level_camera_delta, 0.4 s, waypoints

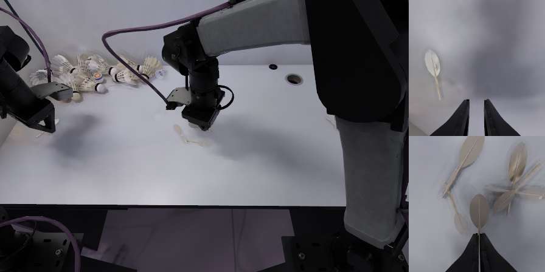R -4 449 342, 0 100 -1, 41 0 91, 1. L -401 443 338, 0 100 -1, 87 -1 -50, 14. Camera 495, -1 82 57, 100 1 0

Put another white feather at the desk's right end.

R661502489500531500499 L637500501500453501504
